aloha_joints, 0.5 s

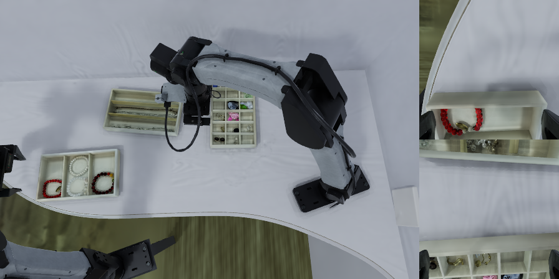R joints 39 124 104 -69 2 -28, 330 -48 74, 4 -1 -100, 92 -38 4, 97. L joints 28 110 84 -64 0 -46, 313 481 78, 1 0 -100, 96 -27 1, 83. Camera 32 -5 749, 28 -5 -96, -33 -94 -5
[0.496, 1.911, 1.465, -1.118, 0.001, -0.800, 0.84, 0.685, 2.156, 1.808, -1.202, 0.032, -0.496, 0.99]

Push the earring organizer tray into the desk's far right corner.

[0.502, 1.955, 1.459, -1.075, -0.003, -0.793, 0.84, 0.689, 2.189, 1.792, -1.169, 0.033, -0.509, 1.00]
